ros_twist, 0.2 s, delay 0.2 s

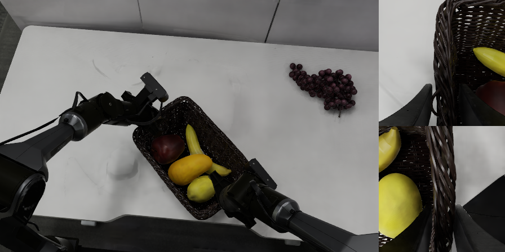R 170 -81 86, 9 9 -99, -69 -71 -13, 21. L 366 119 92, 31 -42 -85, -69 -72 10, 24. Camera 13 -12 937, 37 5 -93, 13 -99 0

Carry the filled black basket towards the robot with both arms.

right_twist: {linear: {x: -0.003, y: -0.025, z: 0.107}, angular: {x: 0.04, y: -0.05, z: 0.00}}
right_gripper: {position: 0.046}
left_twist: {linear: {x: -0.033, y: 0.058, z: 0.105}, angular: {x: -0.02, y: -0.05, z: 0.02}}
left_gripper: {position: 0.047}
